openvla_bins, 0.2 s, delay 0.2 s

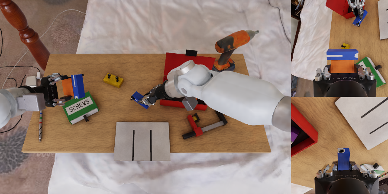R -17 10 887, -56 20 80, -58 60 -56, 30. L -261 -37 756, 35 -22 91, 8 98 20, 60. Camera 987, -1 -50 -87

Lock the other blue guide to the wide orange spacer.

131 125 125 121 121 145 46 147 122 130 133 135 116 121
